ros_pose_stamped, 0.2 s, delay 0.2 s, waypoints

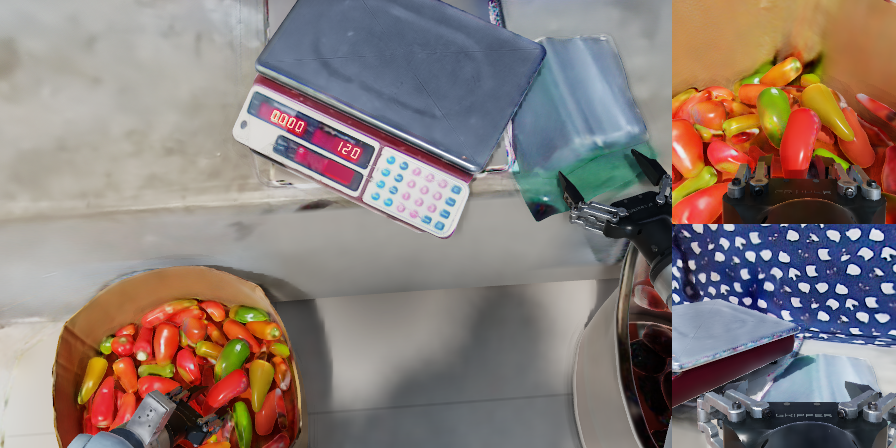R 539 -347 558, 93 24 -29, 24 -97 -1, 104. L 334 205 190, 42 -37 -83, -66 -75 0, 47. Camera 127 23 1381, 39 -3 -92, -8 -100 0
right_pose: {position: {x: 0.5392, y: -0.3467, z: 0.5576}, orientation: {x: -0.797, y: -0.097, z: -0.591, w: 0.075}}
right_gripper: {position: 0.1036}
left_pose: {position: {x: 0.3341, y: 0.2054, z: 0.1901}, orientation: {x: 0.894, y: -0.340, z: 0.272, w: 0.104}}
left_gripper: {position: 0.0470}

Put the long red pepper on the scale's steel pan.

left_pose: {position: {x: 0.3353, y: 0.2028, z: 0.1871}, orientation: {x: 0.895, y: -0.337, z: 0.273, w: 0.106}}
left_gripper: {position: 0.0323}
